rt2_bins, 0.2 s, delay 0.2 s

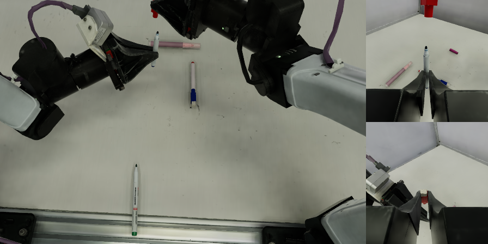R 338 -12 254, 53 85 3, 83 -51 -21, 12. L 323 15 138, 54 -84 7, -84 -53 8, 8. Camera -99 -65 704, 44 2 -90, 5 -100 1

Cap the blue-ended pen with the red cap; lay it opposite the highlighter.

0 128 128 129 129 127 128 255 128 128 128 128 128 128 255
